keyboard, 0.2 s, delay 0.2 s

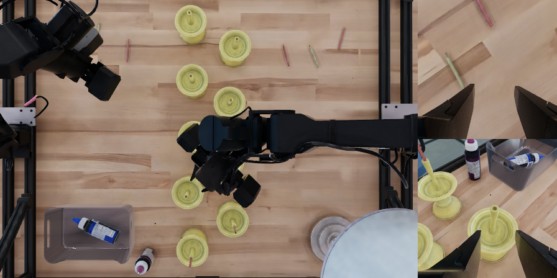R -19 708 -88, -55 61 -57, -71 1 70, 28. L -255 775 153, 25 97 0, 80 -21 -56, 33. Camera 852, 0 100 0, 100 0 0

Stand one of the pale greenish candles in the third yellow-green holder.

L> a4 f2 w3 k1 q2 j2
